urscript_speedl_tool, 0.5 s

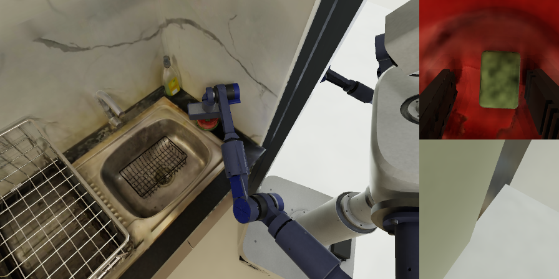R 230 762 818, -84 39 37, 28 -26 92, 82. L -13 758 583, -5 91 41, 99 0 11, 35. Camera 946, 0 85 53, 100 0 0

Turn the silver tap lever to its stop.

speedl(in_tool([0.000, 0.000, 0.000, 0.00, 0.00, 0.00]), a=5) # right
rq_move(1) # right
speedl(in_tool([-0.005, -0.051, -0.164, 0.16, 0.26, -0.11]), a=5) # left
rq_move(255) # left
